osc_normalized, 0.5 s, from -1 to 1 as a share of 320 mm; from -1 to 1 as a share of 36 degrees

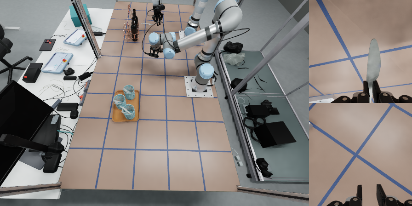R 389 -309 196, -20 28 -94, 82 58 0, 25. L 395 105 176, -16 -55 -82, 96 -28 0, 10. Camera 449 1137 1026, -3 -49 -87, -100 -1 4

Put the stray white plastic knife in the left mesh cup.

[0.015, -0.087, 0.005, 0.003, -0.004, 0.119, 0.44, 0.000, 0.000, 0.000, 0.000, 0.000, 0.000, 1.00]
